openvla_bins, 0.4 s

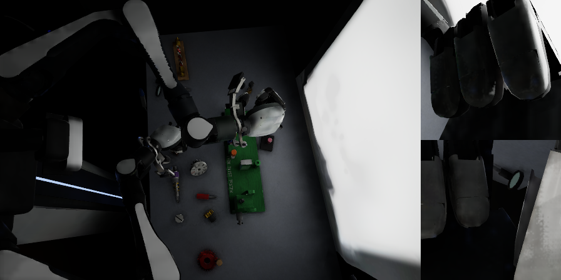R -135 41 873, -15 20 97, -54 80 -25, 44, tips 33 106 70, 35 37 77, 22 72 5, 35 72 -11, 50 70 -24. L 129 -117 678, 6 -23 97, 99 11 -3, 34, tips 36 -102 73, 37 -41 74, 19 -71 12, 34 -70 -2, 41 -78 -26. Camera 866, 0 -29 -96

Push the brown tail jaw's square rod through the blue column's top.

128 129 134 129 127 128 109 128 128 128 128 128 128 128 128 128 128 128 128 128 128 128 128 128 128 128 128 128 107 128 128 128 128 128 128 128 128 128 128 128 128 128 128 128
